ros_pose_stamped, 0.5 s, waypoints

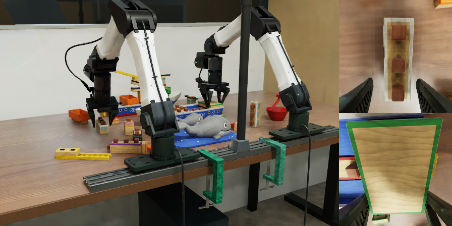R 395 -194 58, -2 0 -100, 4 -100 0, 63. L 411 286 37, 28 -3 -96, -14 -99 0, 55. Camera -784 651 379, 86 -46 -24, -47 -88 0
right_pose: {position: {x: 0.3953, y: -0.1940, z: 0.0581}, orientation: {x: -1.000, y: -0.020, z: 0.011, w: 0.001}}
right_gripper: {position: 0.0634}
left_pose: {position: {x: 0.4109, y: 0.2863, z: 0.0368}, orientation: {x: 0.988, y: -0.068, z: 0.141, w: 0.008}}
left_gripper: {position: 0.0552}

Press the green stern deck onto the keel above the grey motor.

right_pose: {position: {x: 0.3956, y: -0.1953, z: 0.0543}, orientation: {x: -1.000, y: -0.020, z: 0.017, w: 0.000}}
right_gripper: {position: 0.0512}
left_pose: {position: {x: 0.4106, y: 0.2863, z: 0.0366}, orientation: {x: 0.988, y: -0.068, z: 0.140, w: 0.008}}
left_gripper: {position: 0.0555}
